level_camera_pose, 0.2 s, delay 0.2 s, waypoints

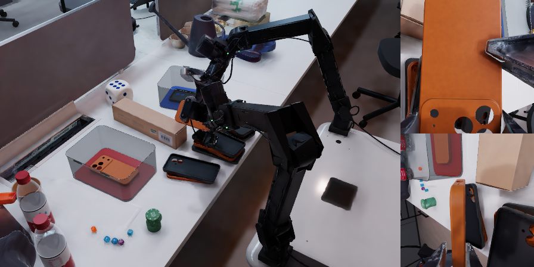R -4 690 985, -46 68 -57, 34 73 60, 19. L 35 709 927, -14 64 75, 34 -69 65, 75. Camera 853, 0 63 77, 100 0 0
R499673496454568443534573560019 L509677482486564575534431565075

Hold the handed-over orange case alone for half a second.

R499674496454569444535572560000 L509677482487563576534431563062
